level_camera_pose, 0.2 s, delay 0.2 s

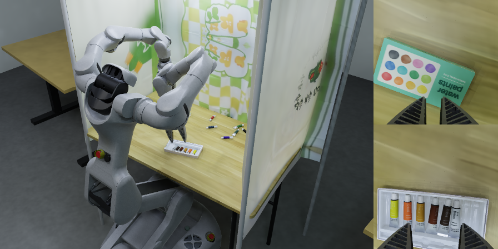R -42 1172 1579, 22 97 -5, -94 23 27, 61. L -96 1123 1934, 9 99 12, -94 4 35, 19. Camera 1235, 0 56 83, 100 0 0
R489793645522597495406523527061 L476781733509599512406504535019

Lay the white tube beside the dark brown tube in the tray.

R494781648516598514405511529070 L476781733509599511406504535019
